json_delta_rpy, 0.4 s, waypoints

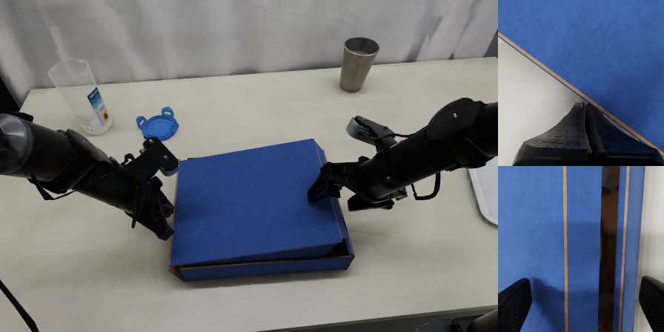R 230 -127 95, 19 49 -85, 0 -87 -50, 83. L 258 169 58, 21 -32 -92, -84 -55 0, 0. Camera -49 37 548, 63 -4 -78, -9 -100 -2

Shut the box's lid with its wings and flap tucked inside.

{"right": {"position": {"x": -1.4, "y": -0.8, "z": -15.1}, "rotation": {"roll": -0.1, "pitch": 0.4, "yaw": -0.6}, "grip": 0.84}, "left": {"position": {"x": 0.1, "y": 0.1, "z": 0.0}}}
